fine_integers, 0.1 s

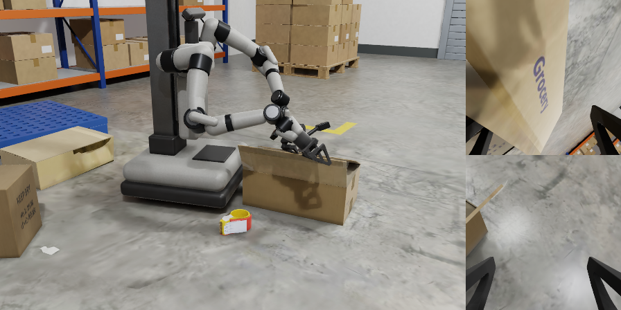R 637 -300 324, 74 7 -67, 33 -90 28, 89. L 508 71 248, 49 41 -77, 23 79 57, 89. Base. Camera 714 -1783 877, -25 90 -34, 96 27 0
63715,-30009,32423,26851,6493,12245,8936,50759,7122,24789,5206,25595,7395,8925,0,0,0

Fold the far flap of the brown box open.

63711,-30018,32419,26845,6495,12221,8932,51015,9132,26721,4412,26491,4618,8925,-16,-1,3
